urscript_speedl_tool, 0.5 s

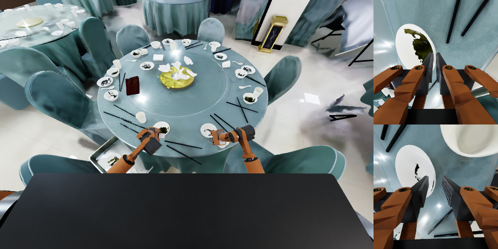R 170 774 389, -10 89 44, 19 45 -87, 26. L -175 754 391, 1 90 44, -3 44 -90, 6. Base. Camera 823, 1 84 54, 100 -1 0

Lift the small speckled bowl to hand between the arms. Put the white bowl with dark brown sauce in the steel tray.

speedl(in_tool([0.000, -0.004, -0.001, 0.01, 0.00, 0.00]), a=5) # right
rq_move(255) # right
speedl(in_tool([0.000, 0.000, 0.000, 0.00, 0.00, 0.00]), a=5) # left
rq_move(255) # left
set_base([0.000, 0.000, 0.000])
